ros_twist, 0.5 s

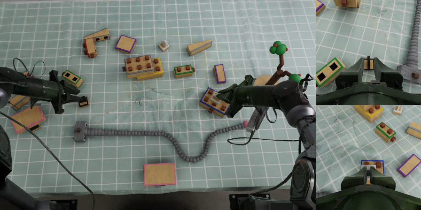R 336 -222 103, 37 53 -76, 84 -55 2, 5. L 367 244 70, 16 -63 -76, -97 -24 0, 19. Camera 3 -12 856, 38 -1 -93, -3 -100 0

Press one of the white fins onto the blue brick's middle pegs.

right_twist: {linear: {x: 0.000, y: 0.000, z: -0.008}, angular: {x: 0.00, y: 0.00, z: 0.00}}
right_gripper: {position: 0.000}
left_twist: {linear: {x: 0.000, y: 0.000, z: 0.000}, angular: {x: 0.00, y: 0.00, z: 0.00}}
left_gripper: {position: 0.019}
